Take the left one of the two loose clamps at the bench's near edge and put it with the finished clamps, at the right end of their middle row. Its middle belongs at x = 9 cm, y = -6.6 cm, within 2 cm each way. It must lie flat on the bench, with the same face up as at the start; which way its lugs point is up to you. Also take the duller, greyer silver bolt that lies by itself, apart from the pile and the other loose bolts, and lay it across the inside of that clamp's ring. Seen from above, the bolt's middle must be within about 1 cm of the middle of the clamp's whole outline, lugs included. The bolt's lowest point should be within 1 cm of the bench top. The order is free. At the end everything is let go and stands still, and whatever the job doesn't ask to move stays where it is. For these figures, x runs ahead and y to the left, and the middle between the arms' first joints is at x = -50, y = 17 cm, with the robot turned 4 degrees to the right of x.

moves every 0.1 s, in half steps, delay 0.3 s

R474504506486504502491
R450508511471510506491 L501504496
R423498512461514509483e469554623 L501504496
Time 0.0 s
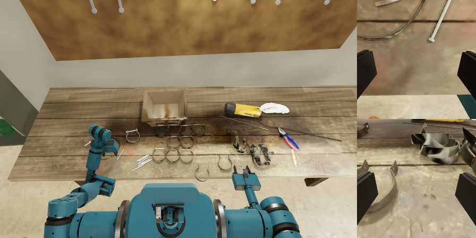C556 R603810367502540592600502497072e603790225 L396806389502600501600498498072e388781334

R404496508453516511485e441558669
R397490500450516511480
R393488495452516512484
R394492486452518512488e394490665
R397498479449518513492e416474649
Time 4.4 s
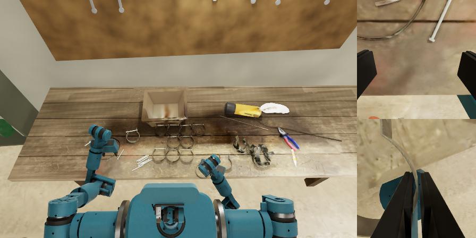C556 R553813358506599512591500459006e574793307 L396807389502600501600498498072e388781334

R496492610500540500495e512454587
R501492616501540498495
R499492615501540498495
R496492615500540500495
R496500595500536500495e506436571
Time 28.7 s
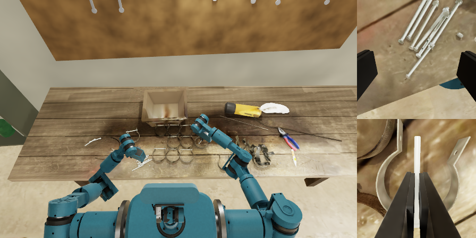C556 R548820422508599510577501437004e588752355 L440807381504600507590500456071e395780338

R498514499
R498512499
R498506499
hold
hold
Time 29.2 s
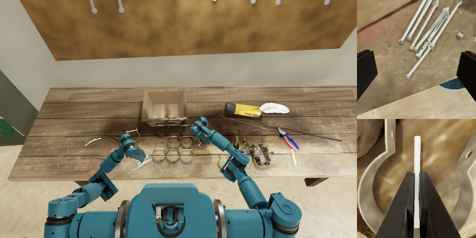C556 R549826422508599510577500437003e586755353 L440807381504600507590500456071e395780338

hold
R500502497
R501506496
R501504498500500500521
R500500500500500500521
R500500500500500500512
hold
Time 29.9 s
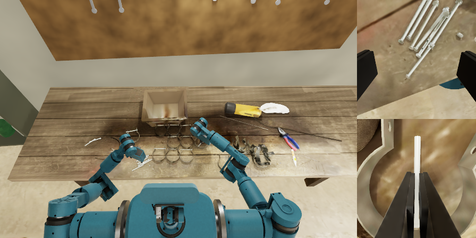C556 R548827421508599510578500437008e586756353 L440807381504600507590500456071e395780338

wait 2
R500474500
R500448500
R501428498502500501523
R502418494500500500523
R503426492500500500536
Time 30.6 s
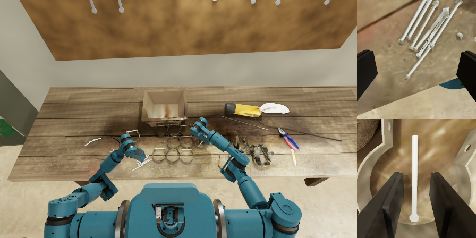C556 R548824421509599510578499437024e586755353 L440807381504600507590500456071e395780338

R503436492502500501525e500496503
R503468495502500501513e494504498
R494494498
hold
hold
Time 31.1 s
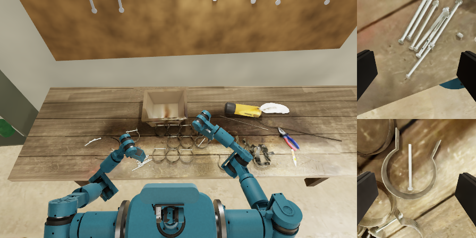C556 R550805419508599511578500437072e589751356 L440807381504600507590500456071e395780338

hold
hold
hold
hold
hold
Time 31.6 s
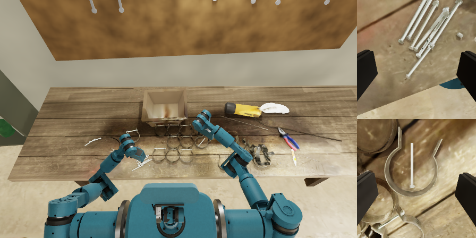C556 R549805419508599511578501437072e589751356 L440807381504600507590500456071e395780338

hold
hold
hold
hold
hold
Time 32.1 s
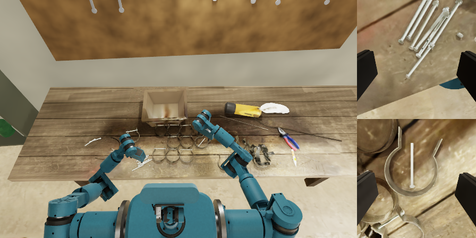C556 R549805419508599511578501437072e589751356 L440807381504600507590500456071e395780338

hold
hold
hold
hold
hold
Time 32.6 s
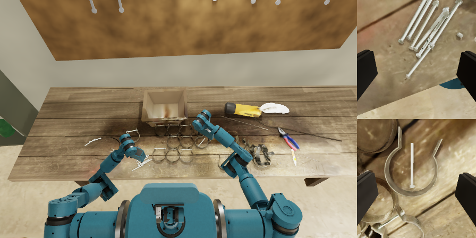C556 R549805419508599511578501437072e589751356 L440807381504600507590500456071e395780338

done
